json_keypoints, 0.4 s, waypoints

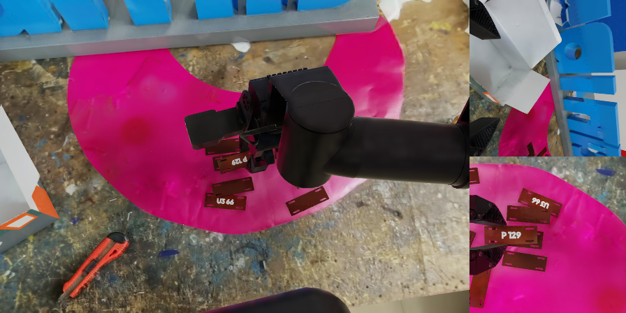R 386 -57 48, -2 17 -99, 99 14 0, 28. L 262 446 297, 75 -31 -58, -38 -93 1, 103. Camera 148 -23 850, 29 -1 -96, -14 -99 -4
{"right": {"points": [388.5, -76.4, 166.6, 361.8, -59.9, 48.3, 409.4, -53.2, 48.3]}, "left": {"points": [172.0, 483.2, 366.6, 238.8, 388.7, 297.3, 285.3, 502.6, 296.0]}}

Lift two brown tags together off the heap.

{"right": {"points": [451.7, -61.2, 157.5, 429.2, -46.6, 39.0, 466.0, -38.2, 39.1]}}
